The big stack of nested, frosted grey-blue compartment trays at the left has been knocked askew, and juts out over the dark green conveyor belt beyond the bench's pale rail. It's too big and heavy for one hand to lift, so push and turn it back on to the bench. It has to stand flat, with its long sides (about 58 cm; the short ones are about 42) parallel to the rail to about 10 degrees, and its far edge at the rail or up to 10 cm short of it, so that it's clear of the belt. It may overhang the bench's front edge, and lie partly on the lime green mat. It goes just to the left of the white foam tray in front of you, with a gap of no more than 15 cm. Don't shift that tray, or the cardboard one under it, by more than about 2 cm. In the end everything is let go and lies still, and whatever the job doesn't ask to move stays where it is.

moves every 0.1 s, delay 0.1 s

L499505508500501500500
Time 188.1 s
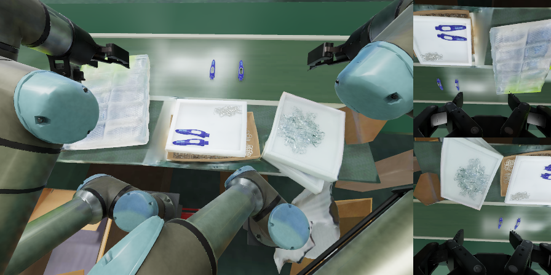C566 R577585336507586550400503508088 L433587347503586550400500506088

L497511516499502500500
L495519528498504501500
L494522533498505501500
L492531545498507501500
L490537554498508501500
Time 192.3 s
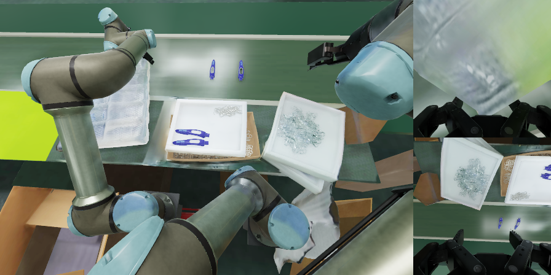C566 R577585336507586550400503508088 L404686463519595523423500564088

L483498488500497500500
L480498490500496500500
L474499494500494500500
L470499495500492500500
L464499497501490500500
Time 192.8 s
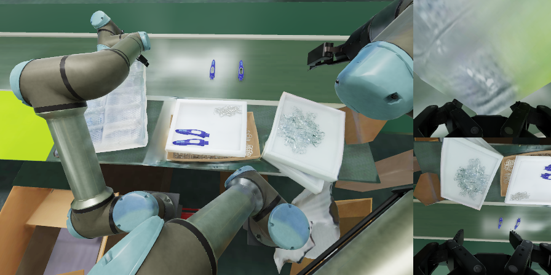C566 R577585336507586550400503508088 L396686458518595524419500559088

L462499497500489500500
L460500497500489500500
L460500497500489500500
L460501497500489500500
L460501497500489500500
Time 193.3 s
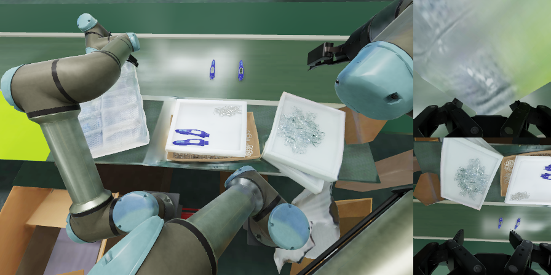C566 R577585336507586550400503508088 L379685457514595528411500545088

L460501497500489500500
L460501497500489500500
L461500497500490500500
L464500497500490500500
L473501497500492500500
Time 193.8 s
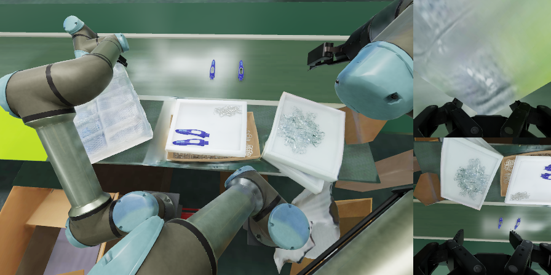C566 R577585336507586550400503508088 L362685456509595530405500530088

L481502498500494500500
L491501499
L495501499
L498501499
hold
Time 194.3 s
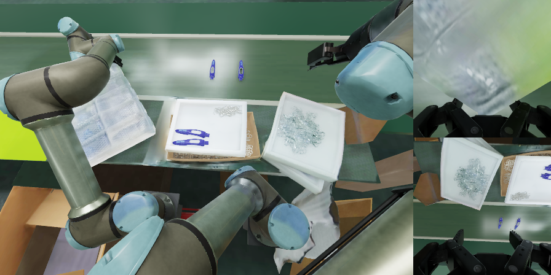C566 R577585336507586550400503508088 L356685456508595530403500524088

hold
hold
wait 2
L496500499
L492500498499498500500
L481500496499495500500
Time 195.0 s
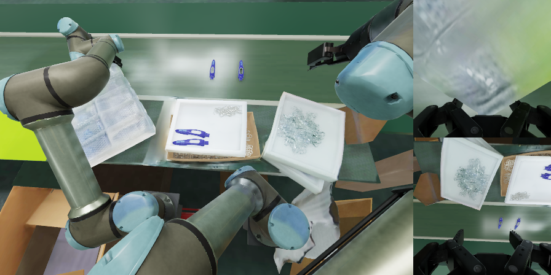C566 R577585336507586550400503508088 L355685455507595530403500523088

L473500494500492500500
L463500492500490500500
L461500490500489500500
L459500489500488500500
L460500487500488500500
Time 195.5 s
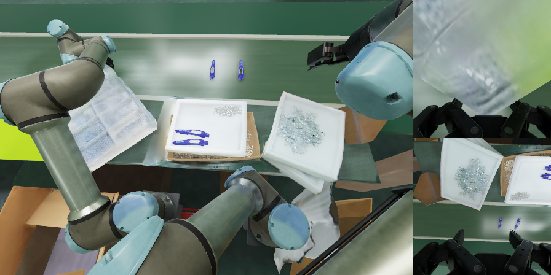C566 R577585336507586550400503508088 L341686452503595530400500510088

L460499486500488500500
L461499485500488500500
L461499484500488500500
L461500483500489500500
L462500480500489500500
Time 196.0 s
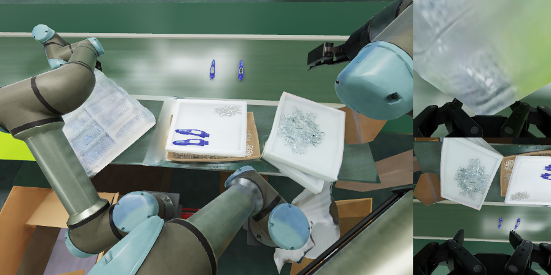C566 R577585336507586550400503508088 L323686445497595530400500491088

L463500479500488500500
L465500477500488500500
L466499476500488500500
L468499473500488500500
L468497472500488500500
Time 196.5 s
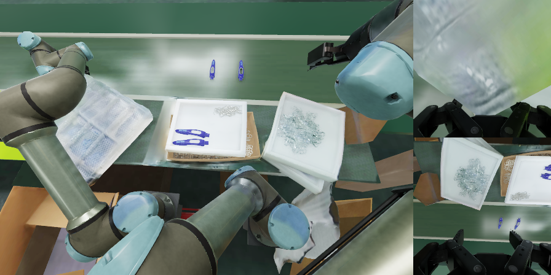C566 R577585336507586550400503508088 L307686435492595529404500473088

L471496469501488501500
L472497468501489501500
L477497465501489500500
L478497464500489500500
L484497461500488500500
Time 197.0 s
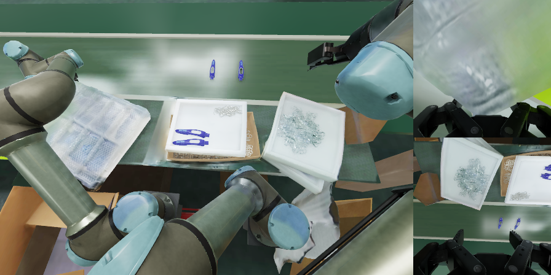C566 R577585336507586550400503508088 L295686420487595528410500456088

L487497460500489500500
L493497460500490500500
L496497459500490500500
L502497462500491500500
L504497464501492500500
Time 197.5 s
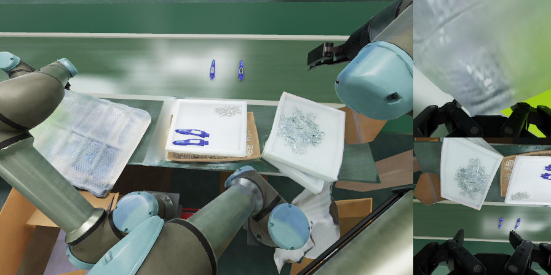C566 R577585336507586550400503508088 L290686402482595524419500442088

L505497476501495500500
L504497483500497500500
L502497494
L501497497
L500498501
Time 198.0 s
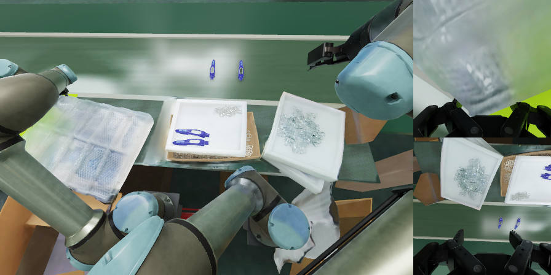C566 R577585336507586550400503508088 L292686393481595523423500437088

L500498501
L500498501
L500498501
L500498501
L501498501
L501498500
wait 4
L500493501
L499487502
L497471504
L496458506
L498443499
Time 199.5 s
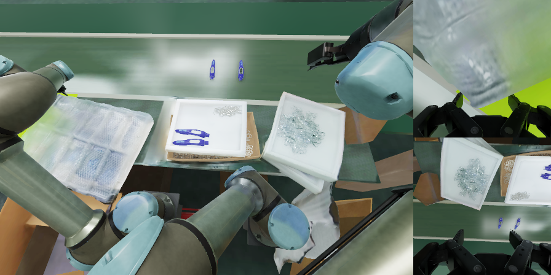C566 R577585336507586550400503508088 L291679393481595523423500436088

L501436490500501500500
L510455465499507500500
L518477446498512500500
L525499430497516499500
L525501430496515499500
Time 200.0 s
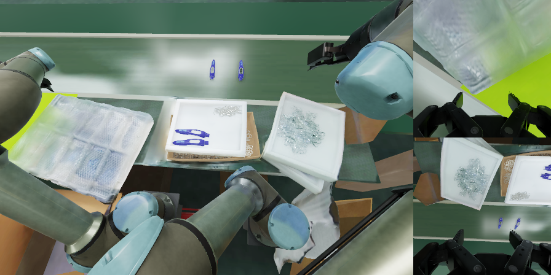C566 R577585336507586550400503508088 L295661380483596523417499444088

L525505430496515499500
L526505431496515500500
L526505431497516499500
L525504431497516499500
L525505430497515499500
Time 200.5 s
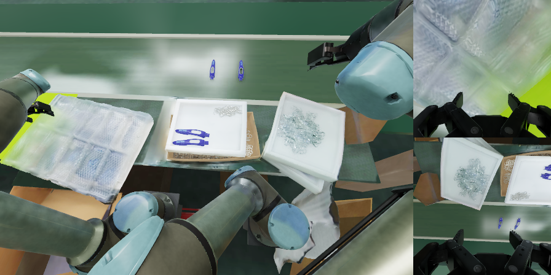C566 R577585336507586550400503508088 L307663349490597521406497466088

L526505430496515500500
L526506430496515500500
L525505430496516499500
L525506430497515499500
L526505430497515499500
